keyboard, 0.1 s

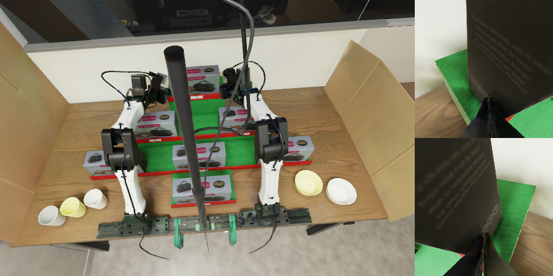R 46 741 771, -55 50 67, 83 22 52, 0. L -206 738 755, 54 45 71, 83 -13 -54, 0. Camera 972, -2 84 54, 100 3 0

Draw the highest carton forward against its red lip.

R> d1 f1
